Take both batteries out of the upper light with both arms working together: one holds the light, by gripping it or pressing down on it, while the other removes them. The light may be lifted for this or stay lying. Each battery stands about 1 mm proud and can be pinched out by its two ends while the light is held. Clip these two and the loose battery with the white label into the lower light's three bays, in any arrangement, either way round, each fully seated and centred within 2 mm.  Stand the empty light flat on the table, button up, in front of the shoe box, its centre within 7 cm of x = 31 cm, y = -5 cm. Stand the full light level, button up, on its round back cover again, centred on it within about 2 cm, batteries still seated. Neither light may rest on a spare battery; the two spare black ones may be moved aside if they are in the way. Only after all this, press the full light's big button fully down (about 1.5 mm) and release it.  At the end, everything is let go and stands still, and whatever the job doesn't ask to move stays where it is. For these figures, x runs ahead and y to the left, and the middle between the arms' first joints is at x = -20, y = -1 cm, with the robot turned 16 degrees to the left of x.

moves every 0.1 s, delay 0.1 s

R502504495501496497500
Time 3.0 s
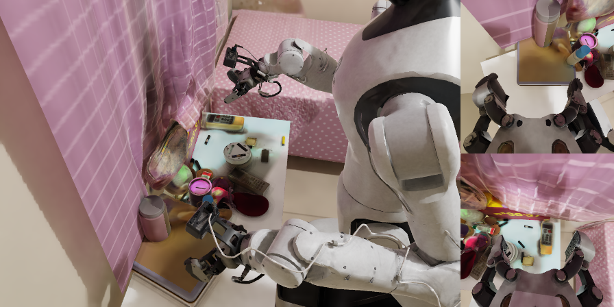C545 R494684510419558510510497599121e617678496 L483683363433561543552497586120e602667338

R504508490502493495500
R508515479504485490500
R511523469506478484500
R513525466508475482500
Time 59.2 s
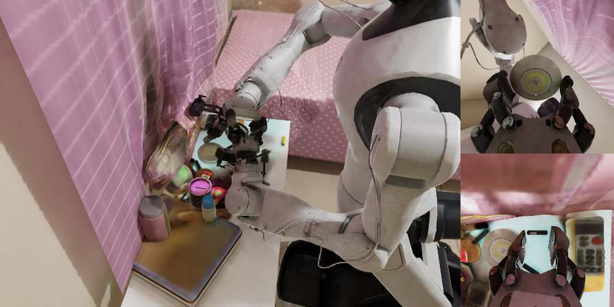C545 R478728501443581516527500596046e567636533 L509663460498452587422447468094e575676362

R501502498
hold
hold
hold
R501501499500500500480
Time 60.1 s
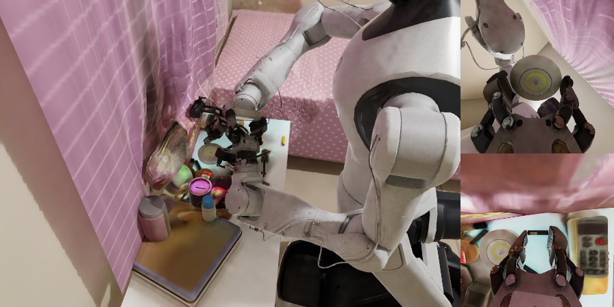C545 R478729501443581515527500596040e567636533 L509663460498452587422447468094e575676362

R502495501
R502490502
R505476502499499500490 L500500500500499502490
R508466502 L500500499500498503490
R516456496493497501490 L500501500500496505490
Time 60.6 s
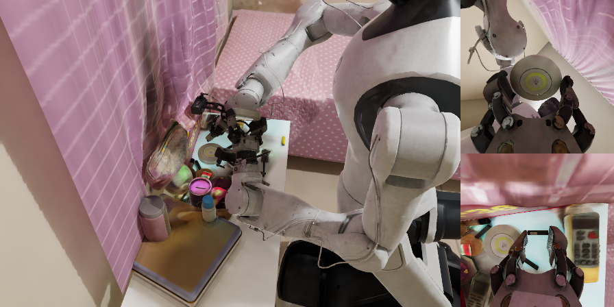C545 R481722501444582514526501597040e571632538 L509663460498451587423445467094e575676362

R523451488488494501490 L500500500501494507490
R529448486485492501490 L501500500502494507490
R530447483483491501490 L501501500501495506490
R531448485483492500490 L501501501500497504490
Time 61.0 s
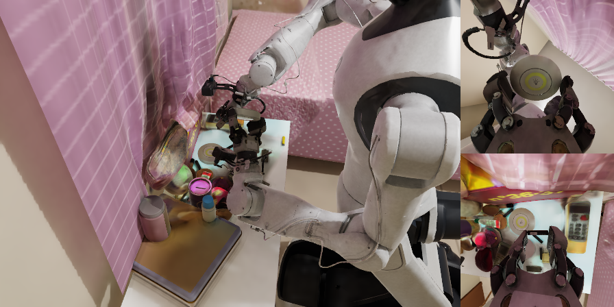C545 R491705495444583494517518597040e582623546 L509663459496450586431439461094e576676363

R530447485484493500490 L501500500500498502490
R530448485484493500490
R529450485484492501490
R528452487484492500490
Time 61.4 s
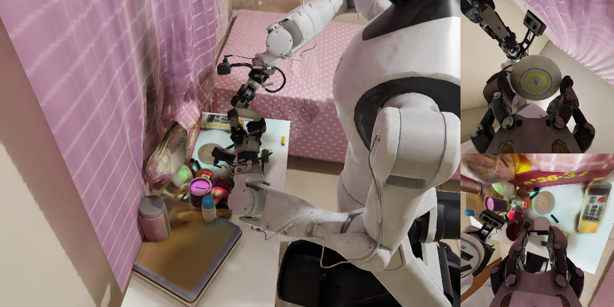C545 R506683487448578464505544590040e602616551 L509663459495450586433438460094e576676363

R528452487485493500490
R526453487485493500490
R526455485485493500490
R513466478487494500490
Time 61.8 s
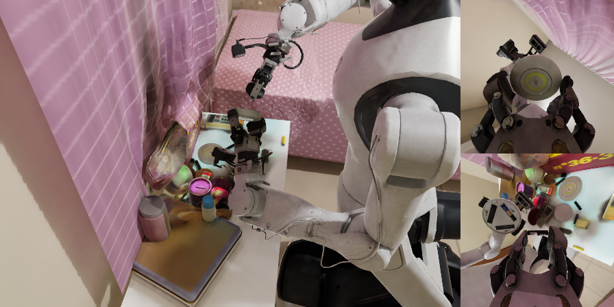C545 R517668481454570444497561579040e614613551 L509663459495450586433437460094e576676363

R502476469489495500490 Le496500496
R493489463491495500490 Le496500495
R487496462493496500490
R490505471497497499490
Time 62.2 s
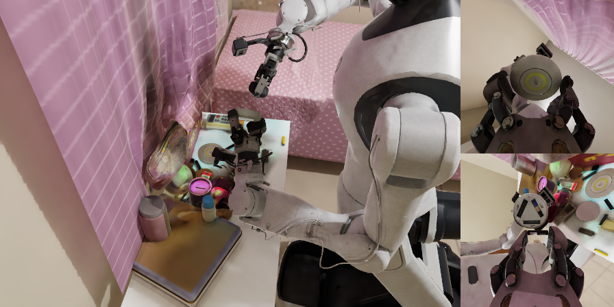C545 R517659468459560432492572569040e612613552 L510664459495450586433437460094e576676362

R495508482e483512499
R498507491e493511499
R499505494
R499503497
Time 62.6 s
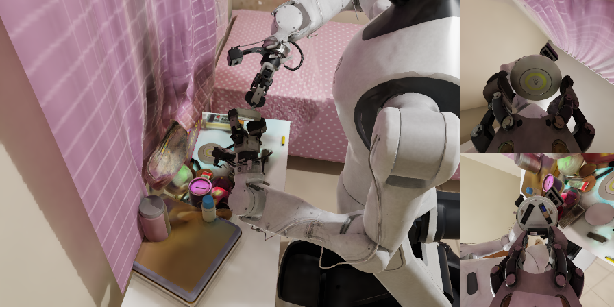C545 R515662462461560430491573567040e604616552 L510663459495450586433437459094e576676362

hold
hold
hold
R500502498499500500490
R500504496
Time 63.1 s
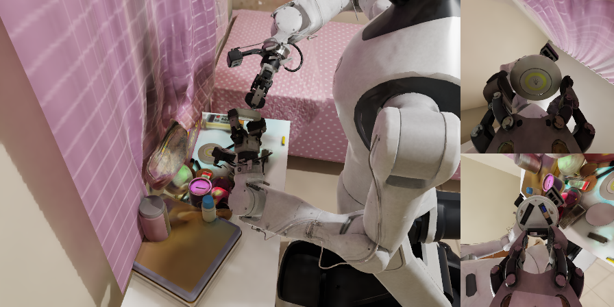C545 R515662461461559430491574567040e603616551 L510663459495450586433437459094e576676362

R500503497
R500503497
R499503496
R499504495
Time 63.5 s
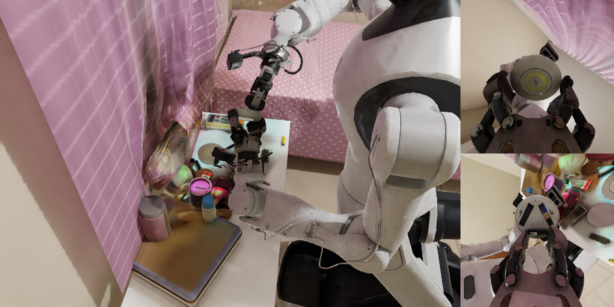C545 R515664460461559429491574567040e603617551 L509663459495450586433437459094e576676362

R499504495
R500503497
R501502498
R501501499 L501499501
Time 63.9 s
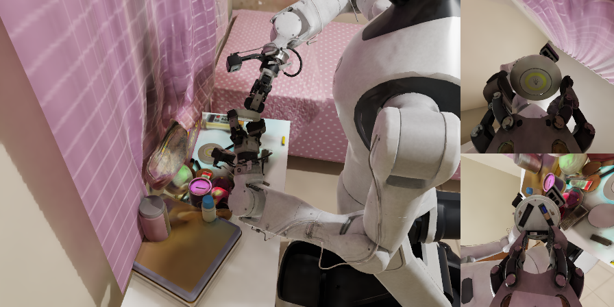C545 R515665459460559430492574567040e601617551 L509664459494450586434437459094e576676361

L501499501
L501499501
L501499501
L501499501
L501499501
R500501498499500499490
R500502498
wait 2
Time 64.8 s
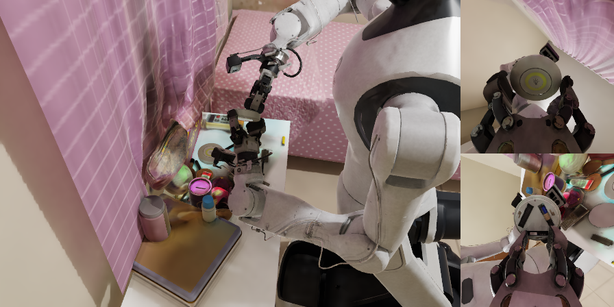C545 R515665458461559429492574566040e601617551 L509664459495450586433437459094e575676362

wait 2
R500501499499499500514
R500501499499499500507
hold
L501498500
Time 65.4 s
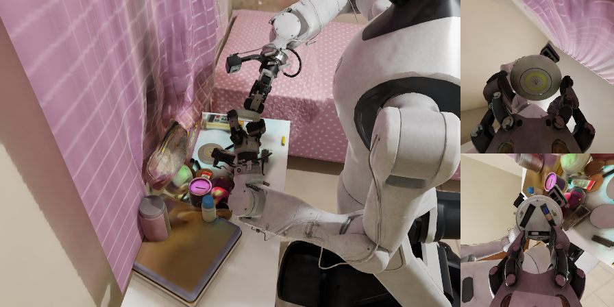C545 R515665458461558428491575565047e601618551 L509664459495450587433437460094e575676362

L501498500
L501498500
L501498500
L501498500
L501498500
L501498500
L501498500
L501498500
L501498500
L501498500
R501499504 L501498500
R501496507 L501498500
R501489518503498502500 L500498500
R501482528506495504500
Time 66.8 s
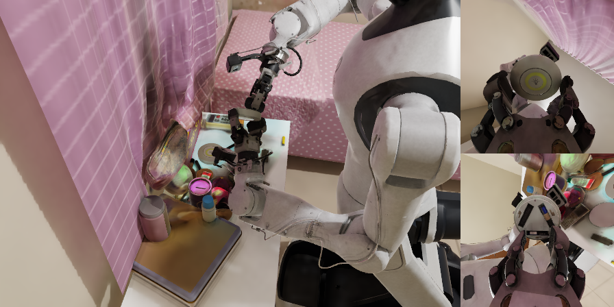C545 R516664460463559428490575566046e603617551 L510663460495449586433437460094e575676362

R498478540512489510514 L498502499
R497478547516484515514 L498502499
R498490549518483516520 L499505500497498504490
R501502549518483516513 L500507502493498508490
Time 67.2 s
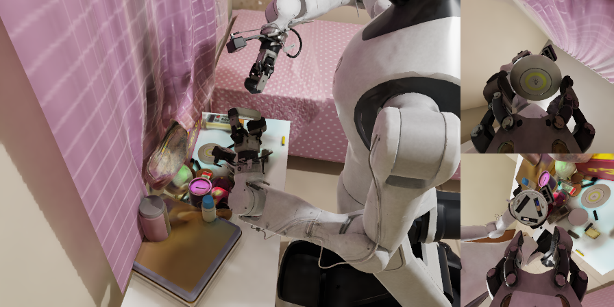C545 R517658475468566433466558574061e608614552 L510663460495450586434436460094e575676361

R505515547518483515518 L501510504486496516490
R505523547518483514513 L501512505480494523490
R508527544517483513518 L502514505478493527490
R508528543516484513512 L503514505477494528490
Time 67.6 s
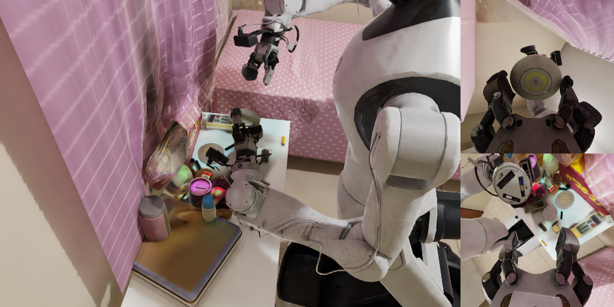C545 R519665493469576443436527572082e614613551 L510669462499471596456414473094e573676356

R507523537513487511513 L503515505477495528490
R506519530511490508508 L503515505477497528490
R504512520507493506507 L503516507477499528490
R503507513504496504500 L502516507476500528490
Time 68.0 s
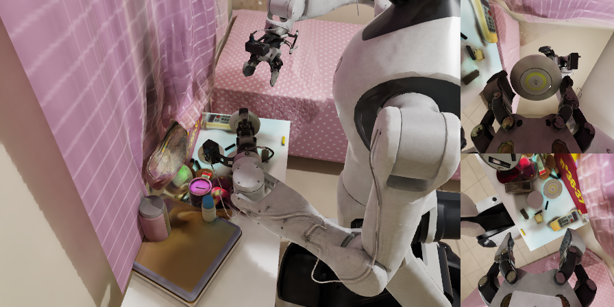C545 R522674506467581452420503560097e620612551 L510677464497505600496400505094e570674348

R501503507 L501518508476503526490
R501500503 L501519508475505526490e475496499
L499521508474506526490e471495505
L501520510474508524490
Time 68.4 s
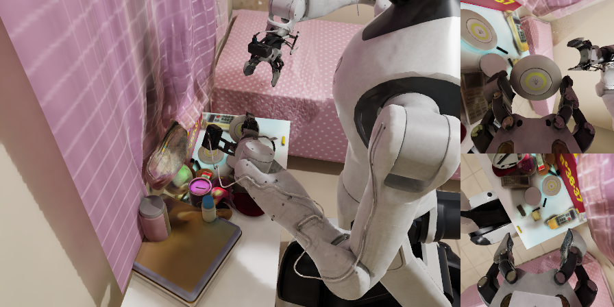C545 R523675509466582453419500558099e621612550 L510687466492539592534415540094e560672345

L500523509474510523490
L499525508473512522490
L498531506471513518490
L498533507471515515490
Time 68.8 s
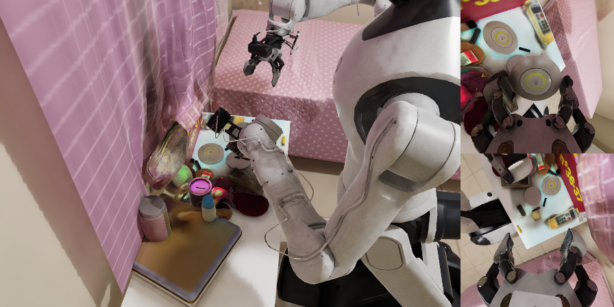C545 R523675509466582453419500559100e621612550 L510698469487569571563450560094e544667351

L498536505470516512490
L497538503469516509490
L496532503474514507490e478480546
L495526503479512506490
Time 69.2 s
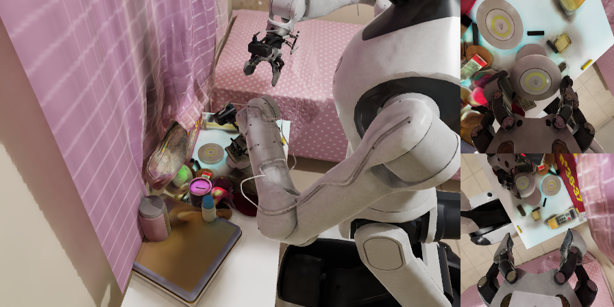C545 R523675509466582453419500559100e621612550 L510713470488591539581486556093e530660367

L497518501486508504490
L498511501491505503490
L498505500496502501490
Le496495503
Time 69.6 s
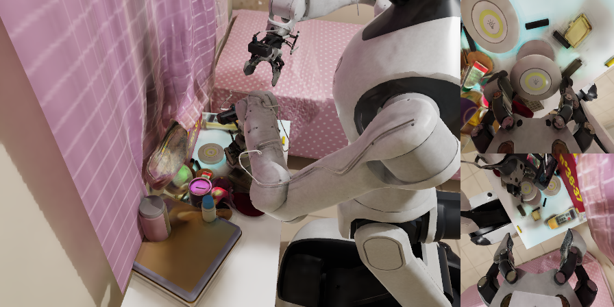C545 R523675509466582453419500559100e621612550 L509720470487596524587500549093e527655377

Le496496500
L497500499
hold
hold
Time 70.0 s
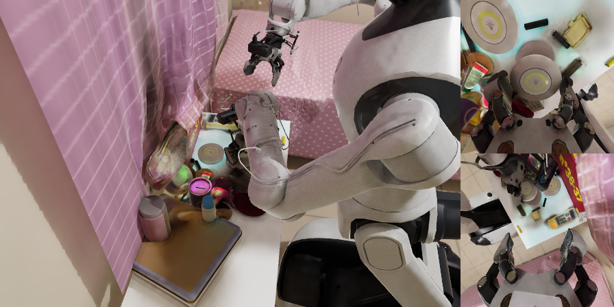C545 R523675509466582453419500559100e621612550 L509720471487596523587500548093e526654378

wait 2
L498503504
L496505508
L495508513
L494510516
L496511511
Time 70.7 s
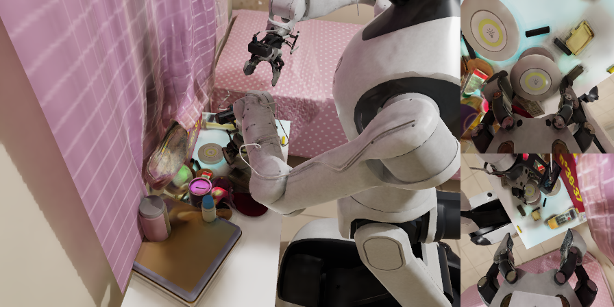C545 R523675509466582453419500559100e621612550 L507723474486596523587501549093e527654381

L498510506e499496508
L500510502e498497504
L500508500
L501506500
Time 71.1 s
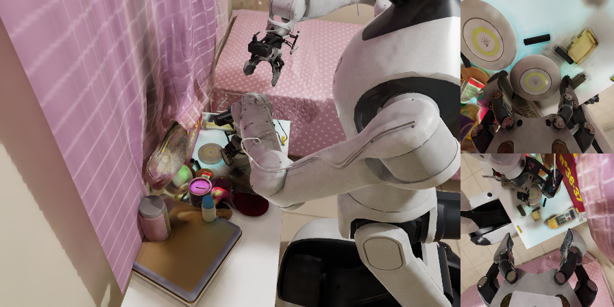C545 R523675509466582453419500559100e621612550 L506727476486596523587500549093e527653385

L502504501
L502502501
L503501501
L503500501
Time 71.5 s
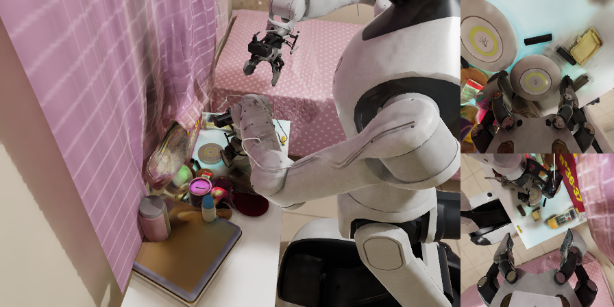C545 R523675509466582453419500559100e621612550 L506728476486596523587501549093e528653385

L502500501
L502500501
hold
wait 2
L500500500500500500514
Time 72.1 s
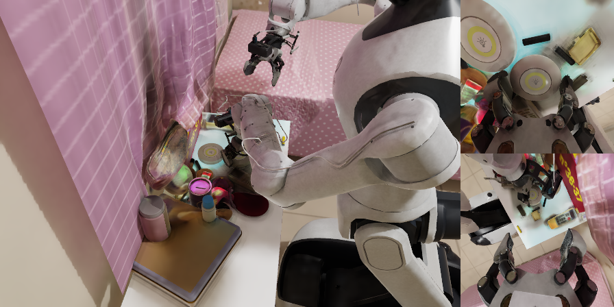C545 R523675509466582453419500559100e621612550 L506728476487596523587500549093e528653385

L500500500500500500511
L500500500500500500509
hold
hold
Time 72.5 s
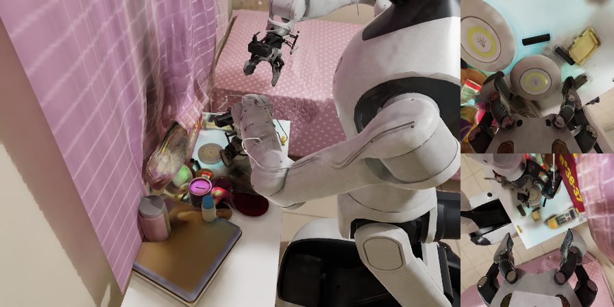C545 R523675509466582453419500559100e621612550 L506728476487596523587500549103e528653385

hold
L500493500499500500500
L500485499498500499500
L499476501498500498476
L498473502497500498476
L497479503498500499460
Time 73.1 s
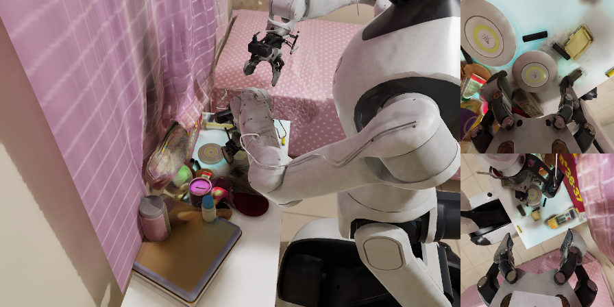C545 R523675509466582453419500559100e621612550 L507723476489597520588500548088e526651386

L498486503500500500460
L498494500500499500460e492490500
L498498500500499500460e491489500
L495500499499500502470
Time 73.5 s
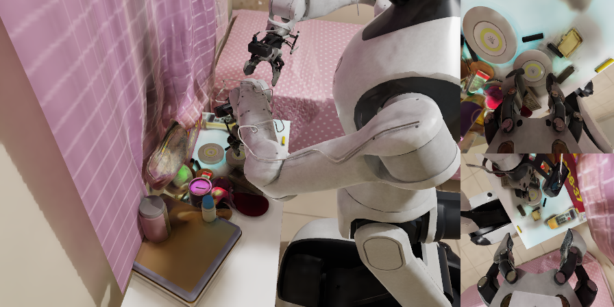C545 R523675509466582453419500559100e621612550 L508718477491598519587498548032e524648387

L496500499499500501484
L498500500
hold
hold
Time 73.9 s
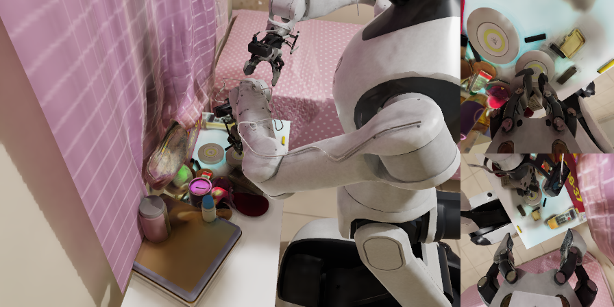C545 R523675509466582453419500559100e621612550 L507718476490598518588500548009e523646387

hold
L499503500
L499506500
L500510499
L501512499
L501511499
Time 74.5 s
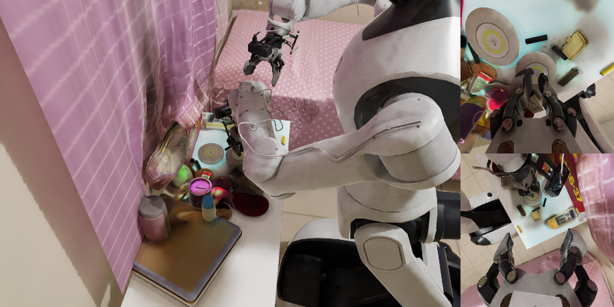C545 R523675509466582453419500559100e621612550 L506720476490598518587500549009e523647388

L501509500e498497501
L501507500e497496501
L498505499
L499504499
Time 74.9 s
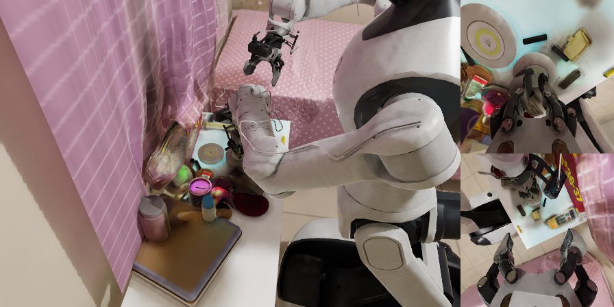C545 R523675509466582453419500559100e621612550 L507723477490598518588500548008e523646388

L499504498
L500504498
L500504498
L500504498
L500504497
L500504497
L500504497
L500504497
L500504497
L500499497
L500494497
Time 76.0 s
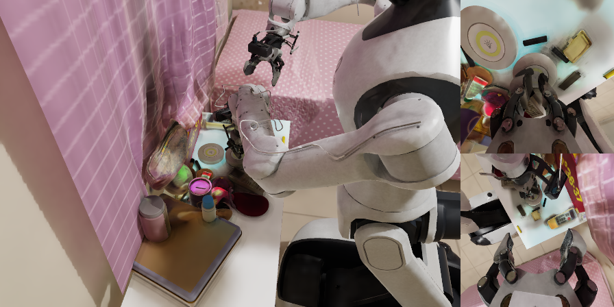C545 R523675509466582453419500559100e621612550 L506723477490598519588500548008e523646388

L501481495501499501511
L503469494504500502511
L506463488508501504540
L510461482511500506540
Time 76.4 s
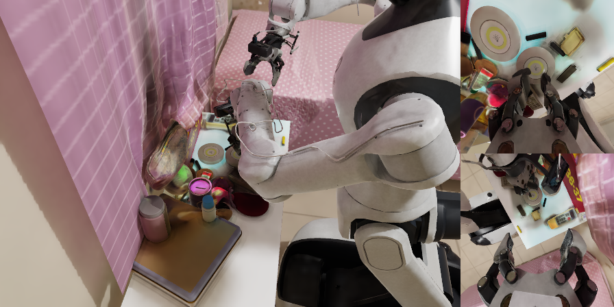C545 R523675509466582453419500559100e621612550 L507715475488597522587500549024e520645383

L511467482511500506540
L512473485510501505540e491494465
L508483489506501503538e493493477
L504489492503501502524
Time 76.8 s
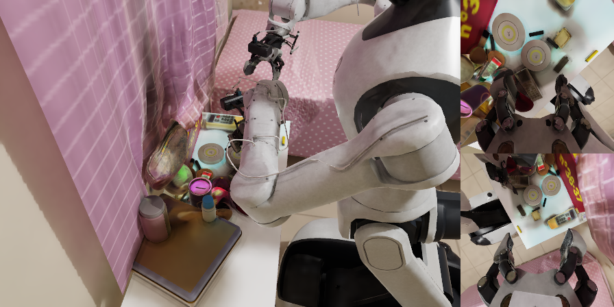C545 R523675509466582453419500559100e621612550 L511702468481592535587500549083e516644368

L502495497502500501509
hold
hold
hold
